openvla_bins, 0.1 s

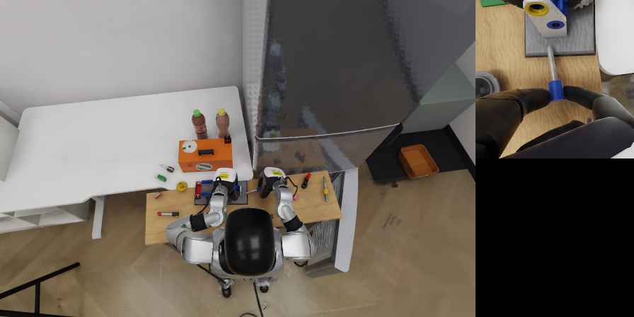R 100 136 1138, -45 51 73, 0 -82 57, 16, tips -19 109 183, -18 137 194, -18 101 111, -38 101 107, -57 105 101. L -7 133 1128, 39 41 82, -1 -89 45, 28, tips 10 102 189, 12 145 195, 12 102 112, 31 108 109, 50 113 101. Camera 1120, -1 -46 -89

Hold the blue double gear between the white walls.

128 128 128 128 128 128 0 128 128 128 128 128 128 128 128 128 128 128 128 128 128 128 128 129 130 128 128 128 0 128 128 128 128 128 128 128 128 128 128 128 128 128 128 128
